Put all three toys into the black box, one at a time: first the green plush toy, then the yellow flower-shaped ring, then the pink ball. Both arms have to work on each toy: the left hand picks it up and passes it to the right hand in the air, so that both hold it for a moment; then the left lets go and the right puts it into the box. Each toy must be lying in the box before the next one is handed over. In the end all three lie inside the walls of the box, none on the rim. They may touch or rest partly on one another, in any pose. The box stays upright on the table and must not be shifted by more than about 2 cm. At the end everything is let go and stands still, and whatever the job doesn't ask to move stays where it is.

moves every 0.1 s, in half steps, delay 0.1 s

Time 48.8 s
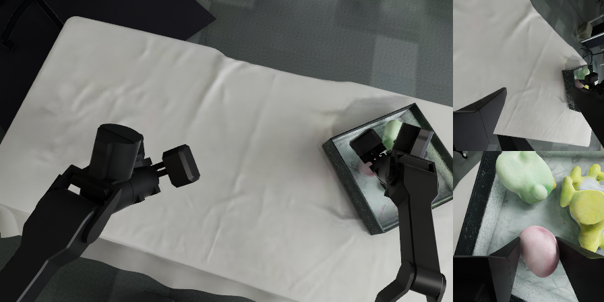C571 R595699308518588545563525426040 L475649293542579545585448512086

R499506498498500501529
R499504498500500500527
R500502500500500500506
hold
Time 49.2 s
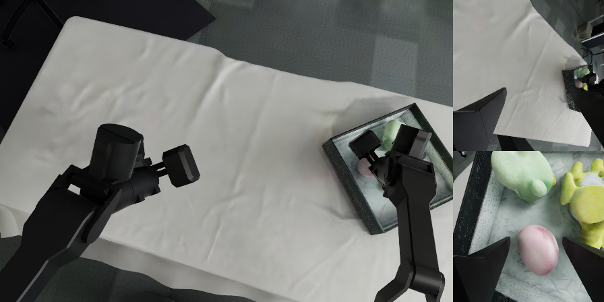C571 R595701308518588544562524426069 L475649293542579545585448512086

R500502500
R496476489
R489446478
R488408475
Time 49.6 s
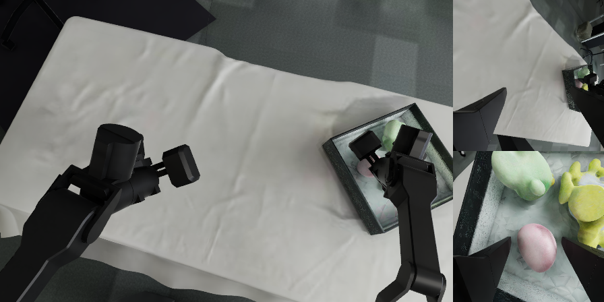C571 R595698306518588544562524426068 L475649293542579545585448512086

R487388473
R490382476502500499518
R490380480504500499518
R494402485504500499508
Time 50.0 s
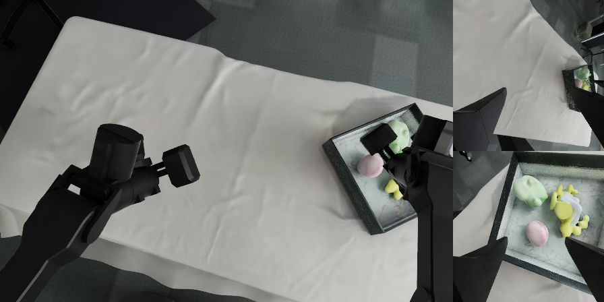C571 R593676302518588545563525426083 L475649293542579545585448512086

R493424488504500499500
R498460494
R499488498
hold
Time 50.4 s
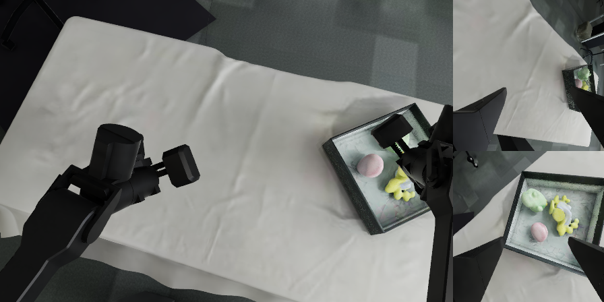C571 R592663301519586547563526427086 L475649293542579545585448512086

hold
hold
hold
hold
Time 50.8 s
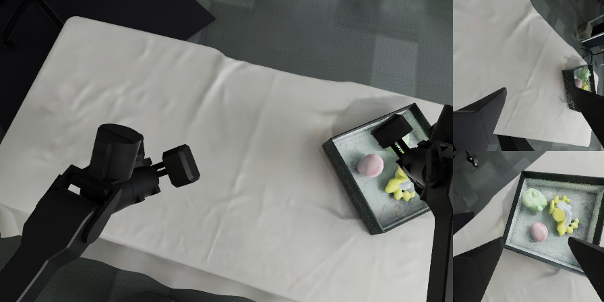C571 R592663300519586547563526427086 L475649293542579545585448512086

hold
hold
hold
hold
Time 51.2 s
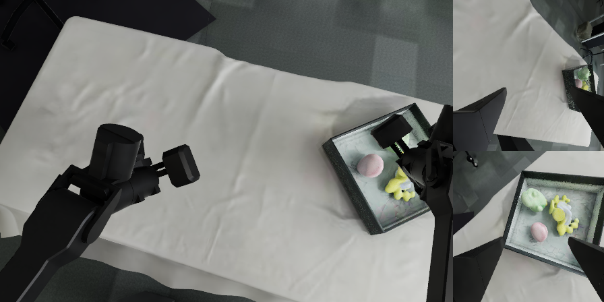C571 R592663301519586547563526427086 L475649293542579545585448512086

hold
hold
hold
hold
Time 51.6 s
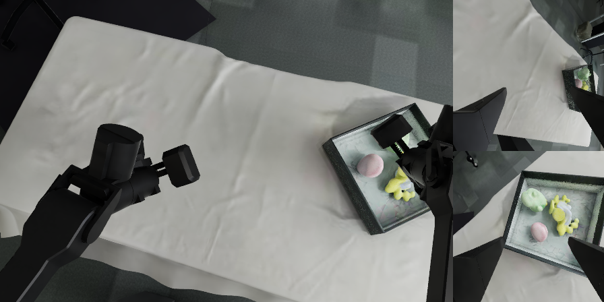C571 R592663301519586547563526427086 L475649293542579545585448512086

done
